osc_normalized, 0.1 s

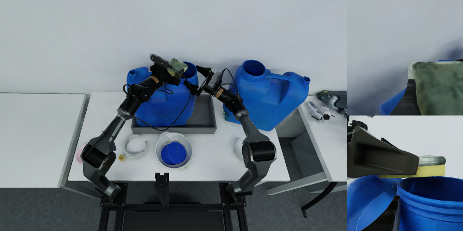R 445 -76 383, 52 84 18, 85 -53 1, 100. L 448 4 425, 79 -58 -19, -59 -80 1, 72. Camera -129 21 996, 51 -2 -86, 0 -100 2

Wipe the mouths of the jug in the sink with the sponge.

[0.000, 0.000, 0.000, 0.000, 0.000, 0.000, -0.60, 0.000, -0.080, 0.011, -0.005, -0.008, -0.006, -0.23]
